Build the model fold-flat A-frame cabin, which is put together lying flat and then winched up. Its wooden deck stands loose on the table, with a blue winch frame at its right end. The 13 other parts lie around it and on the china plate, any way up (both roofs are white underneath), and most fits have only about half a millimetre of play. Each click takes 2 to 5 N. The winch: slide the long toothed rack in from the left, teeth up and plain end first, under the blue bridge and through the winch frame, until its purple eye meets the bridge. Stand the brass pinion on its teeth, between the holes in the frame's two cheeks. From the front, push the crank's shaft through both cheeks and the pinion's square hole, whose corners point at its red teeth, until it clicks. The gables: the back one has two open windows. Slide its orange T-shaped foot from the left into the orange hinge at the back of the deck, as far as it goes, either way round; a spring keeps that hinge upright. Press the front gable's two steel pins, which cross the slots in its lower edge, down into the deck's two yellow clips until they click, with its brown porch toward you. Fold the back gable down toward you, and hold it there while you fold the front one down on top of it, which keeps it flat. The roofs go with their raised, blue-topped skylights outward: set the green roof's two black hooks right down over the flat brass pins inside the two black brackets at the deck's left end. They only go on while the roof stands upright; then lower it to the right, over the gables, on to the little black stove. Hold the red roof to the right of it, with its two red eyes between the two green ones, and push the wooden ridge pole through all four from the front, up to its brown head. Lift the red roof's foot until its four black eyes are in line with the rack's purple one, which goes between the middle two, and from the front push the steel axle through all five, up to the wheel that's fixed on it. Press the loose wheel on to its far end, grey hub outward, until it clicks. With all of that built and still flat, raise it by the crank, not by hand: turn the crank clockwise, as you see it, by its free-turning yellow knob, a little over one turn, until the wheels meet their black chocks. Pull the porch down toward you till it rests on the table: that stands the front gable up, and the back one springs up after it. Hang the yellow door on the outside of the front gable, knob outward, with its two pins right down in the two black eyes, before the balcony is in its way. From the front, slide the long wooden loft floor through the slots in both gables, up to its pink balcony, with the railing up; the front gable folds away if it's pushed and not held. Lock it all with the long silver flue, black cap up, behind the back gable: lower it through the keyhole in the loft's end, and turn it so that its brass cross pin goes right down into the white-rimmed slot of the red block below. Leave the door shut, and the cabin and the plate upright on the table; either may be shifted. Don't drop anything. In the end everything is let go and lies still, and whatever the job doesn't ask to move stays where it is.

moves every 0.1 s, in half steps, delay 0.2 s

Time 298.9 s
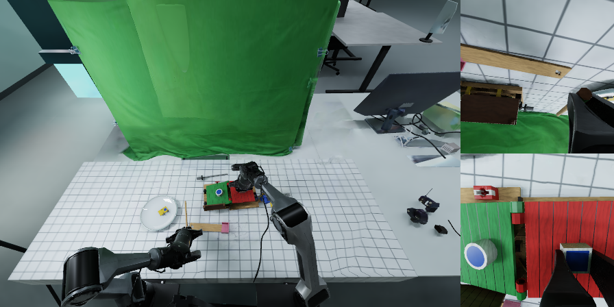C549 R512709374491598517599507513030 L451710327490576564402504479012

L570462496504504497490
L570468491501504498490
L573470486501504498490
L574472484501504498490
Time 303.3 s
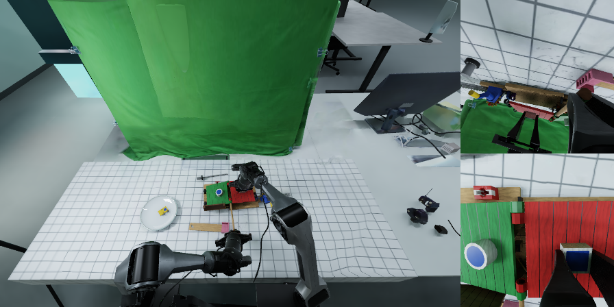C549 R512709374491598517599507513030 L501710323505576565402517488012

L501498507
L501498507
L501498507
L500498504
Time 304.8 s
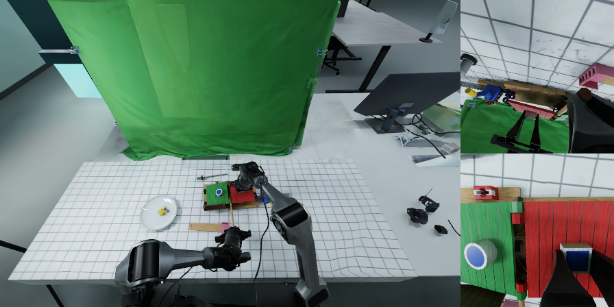C549 R512709374491598517599507513030 L501710326505576565402517488012

L500500509
L502500505
hold
hold
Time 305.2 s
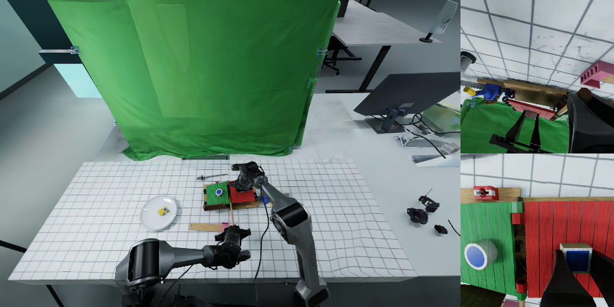C549 R512709374491598517599507512030 L501710328505576565402517488012

L500500518
L497500532
L496500543
L496500547
L496500547
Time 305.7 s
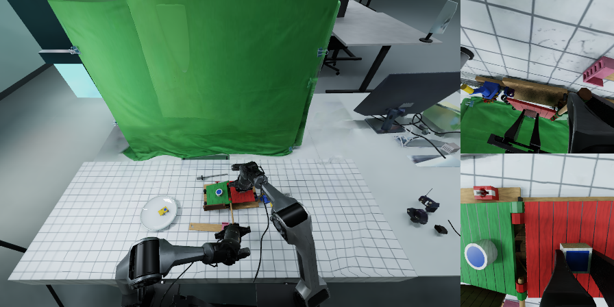C549 R512709374491598517599507512030 L500710331505576565402517488012

L496500547
L496500547
L496500547
L496500543
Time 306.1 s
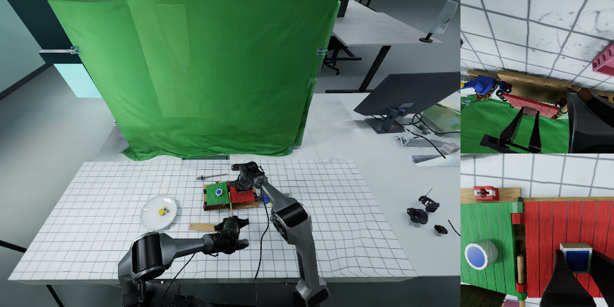C549 R512709374491598517599507512030 L499710339505576565402517487012

L496500538
L499500524
L498500517
L500500513
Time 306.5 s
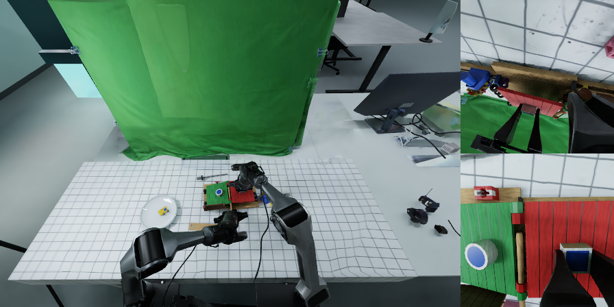C549 R512709374491598517599507512030 L498710346505576565402517488012

L501500512
L501500512
L501500512
L501500512
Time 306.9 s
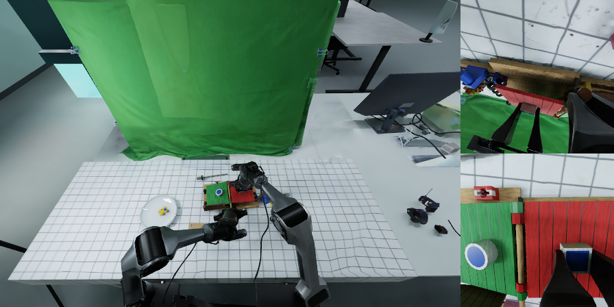C549 R512709374491598517599507512030 L498710348505576565402517488012

L501500512
L500500513
L501500512
L501500512
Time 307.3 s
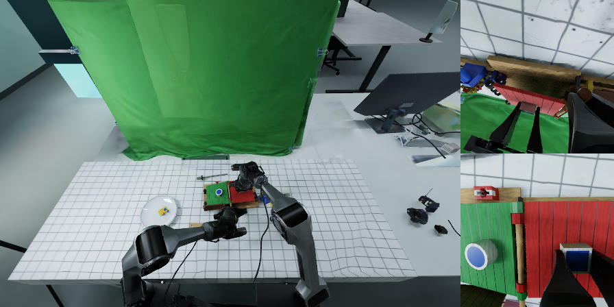C549 R512709374491598517599507513030 L498710350505576565402517488012

L501500512
L501500512
L500500509
L500500504
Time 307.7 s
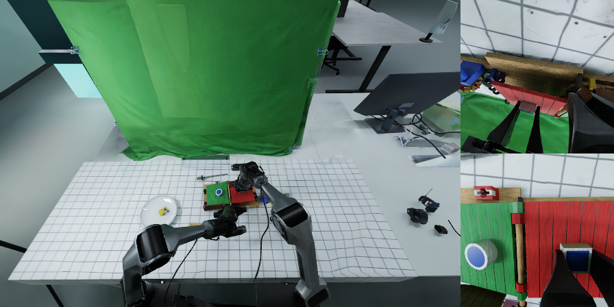C549 R512709374491598517599507513030 L498710352505576565402517488012

hold
hold
hold
hold
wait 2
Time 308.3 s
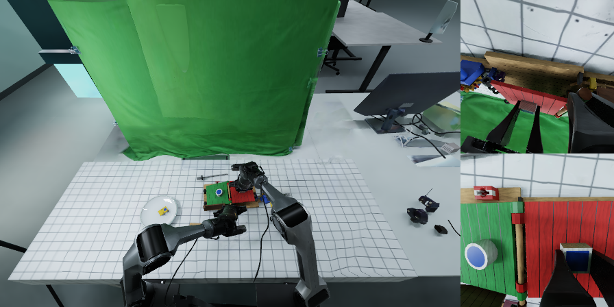C549 R512709374491598517599507513030 L498710352505576565402517488012

L499500506
L499500511
L499500515
L497500519
L498500512
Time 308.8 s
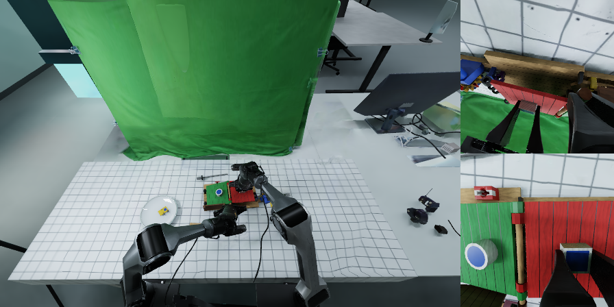C549 R512709374491598517599507513030 L498710353505576565402517488012

L501500507
L499500506
L499500506
L499500506
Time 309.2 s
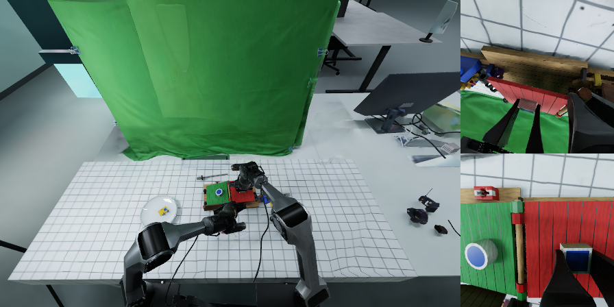C549 R512709374491598517599507513030 L498710355505576565402517488012

L499500506
L499500506
L499500506
L499500506
L497500505
L497500505
L497500505
L497500505
L498500504
L498500504
L498500504502500501514
L498500504502500501511
L498500504502500501508
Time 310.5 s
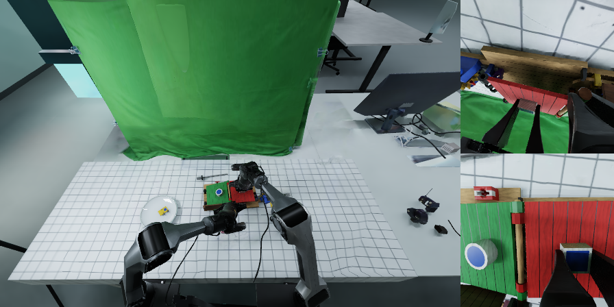C549 R512709374491598517599507513030 L498710355505576564402517487013

L501500494
L501500494
L501500494
L501502494
L503502495
L503502495
L503502495
L502502496
hold
L500490487
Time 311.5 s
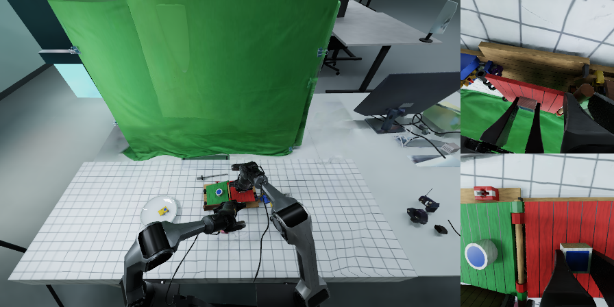C549 R512709374491598517599507513030 L497709356505576565402517488022

L499478475
L497470467
L497460462
L497468471
L498478483
L497488489
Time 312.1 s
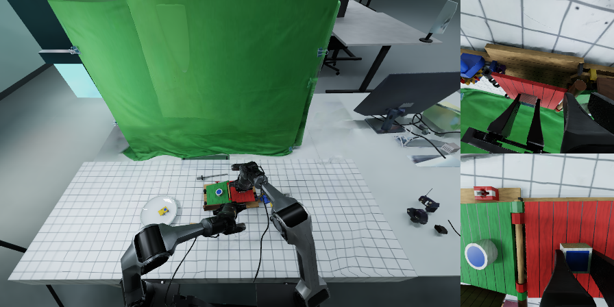C549 R512709374491598517599507513030 L497706353505575565402517488022

L497490492
L497490492
L497490492
L499492493
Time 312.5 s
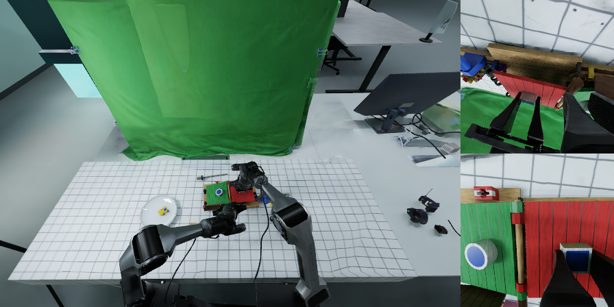C549 R512709374491598517599507513030 L497705352505575565402517488022

L500494496
hold
hold
hold
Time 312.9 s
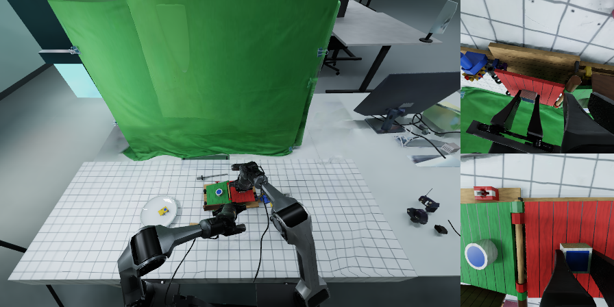C549 R512709374491598517599507513030 L497704351505576565402517487022

hold
R501500498499500502490
R504500497500502504490
R502502496499502506490
R500502496499500506490
hold
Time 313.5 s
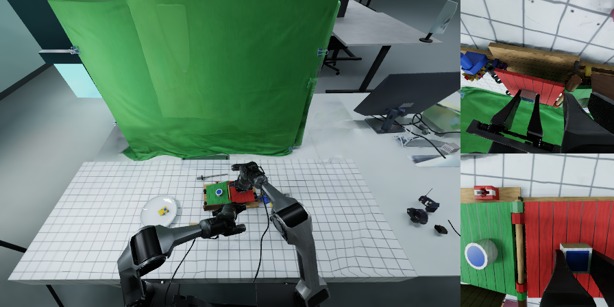C549 R512709374491598517599507512030 L497704351505576565402517487022

hold
hold
hold
hold
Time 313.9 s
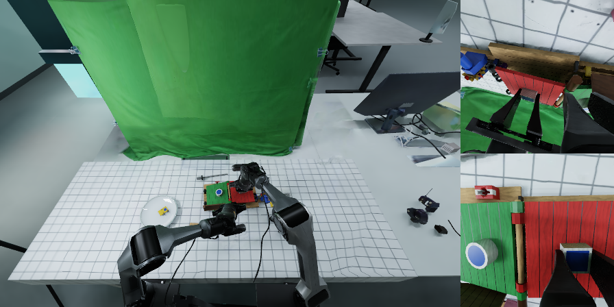C549 R512710374489598516599509512030 L497704351505576565402517487022

hold
hold
hold
R500500500500500504490
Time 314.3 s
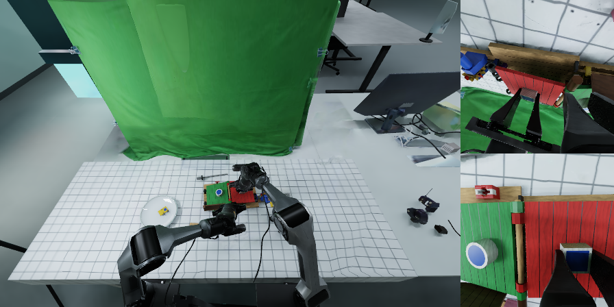C549 R512710373488598516599510512030 L497704351505576565402517487022

R500502500501500507490
R499504502501500512490
R499506502500500513490
R497508501499500515490
R499508502499500515490
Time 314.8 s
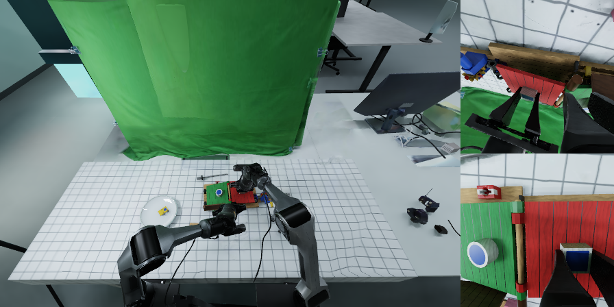C549 R512710373484597516598514512030 L497704351505576565402517487022

R499508502499500511490
R499504502
hold
hold
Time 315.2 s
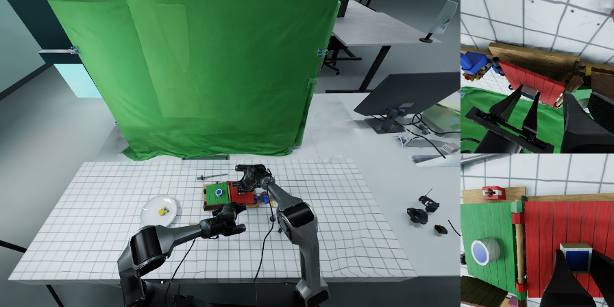C549 R512711373477596516597521512030 L497704351505576565402517487022

hold
L478474500493486496538
L453446500484472492538
L438440502477464488523
